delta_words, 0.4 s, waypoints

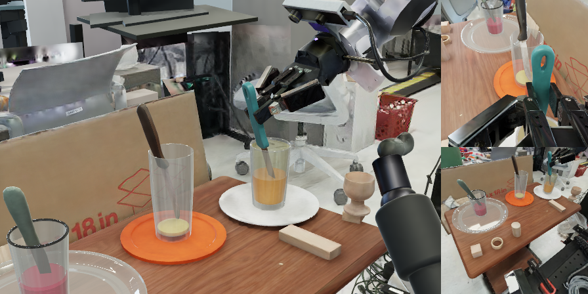R 57 266 873, -75 48 -46, -51 3 86, 21. Camera 434, 0 35 94, 100 0 0

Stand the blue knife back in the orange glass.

R right 1 down 9 away 2 tipaway 1 ccw 1 close 21
